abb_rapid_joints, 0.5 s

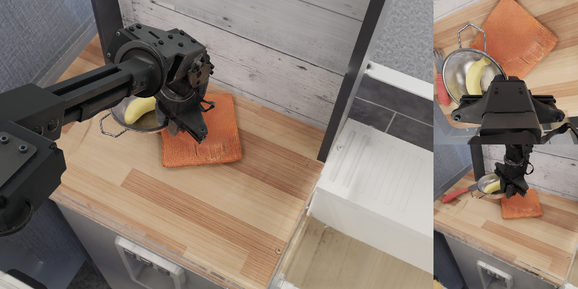R joints 1 11 23 13 53 9, 309 33 72, 7 18 -98, -29 -94 -19, 6. Camera 26 -184 604, 45 25 -86, 48 -88 0
MoveAbsJ [1.5,10.5,22.6,13.0,53.0,8.5], vmax, fine, tool0;
g_MoveTo 6.1;

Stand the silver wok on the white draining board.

MoveAbsJ [-25.6,11.4,21.9,12.8,55.7,-3.8], vmax, fine, tool0;
g_MoveTo 0.0;
